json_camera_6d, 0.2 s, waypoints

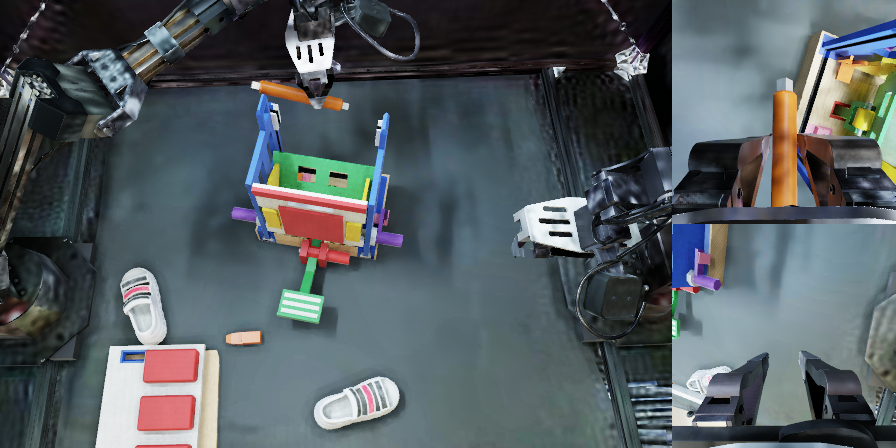R 257 31 694, -28 38 88, 96 5 29, 29. L -29 -196 814, 14 60 79, 11 78 -61, 19. Camera 837, -1 -39 -92
{"right": {"position": [0.257, 0.031, 0.694], "rotation": [-0.065, -0.924, 0.376, 0.957, 0.049, 0.285], "gripper": 0.029}, "left": {"position": [-0.029, -0.196, 0.814], "rotation": [0.984, -0.170, -0.044, 0.108, 0.782, -0.613], "gripper": 0.019}}

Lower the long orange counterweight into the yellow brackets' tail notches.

{"right": {"position": [0.257, 0.031, 0.693], "rotation": [-0.064, -0.924, 0.378, 0.957, 0.050, 0.286], "gripper": 0.030}, "left": {"position": [-0.005, -0.182, 0.841], "rotation": [0.969, -0.247, -0.013, 0.189, 0.775, -0.603], "gripper": 0.000}}
